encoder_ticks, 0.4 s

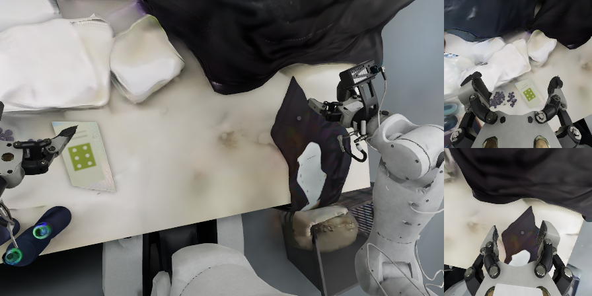R joints -82 -62 89 -118 -60 -11 77, 438 -262 193, 57 20 -79, 42 -91 7, 85. L joints 109 -80 -121 -134 53 -30 -61, 357 342 262, 78 -22 -59, -29 -96 -3, 120. Camera 309 192 717, -1 -33 -94, 0 -94 33
1116,1346,3061,704,1365,1927,2923,85,3287,1142,667,525,2646,1706,1349,120

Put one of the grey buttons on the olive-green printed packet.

1209,1452,2956,812,1455,1861,2992,49,3287,1142,667,525,2646,1706,1349,120
